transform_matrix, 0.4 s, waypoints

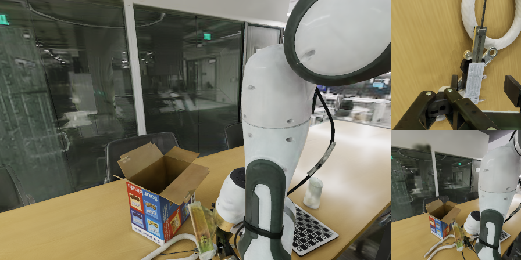R 492 188 57, 37 4 -93, 92 -15 36, 62. Camera 62 431 608, 88 -38 -30, -40 -91 -3
matrix: 0.130 0.918 0.374 0.492 0.987 -0.155 0.038 0.188 0.093 0.365 -0.927 0.057; gripper: 0.062

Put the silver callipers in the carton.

matrix: 0.150 0.910 0.386 0.500 0.983 -0.178 0.039 0.199 0.105 0.374 -0.921 0.022
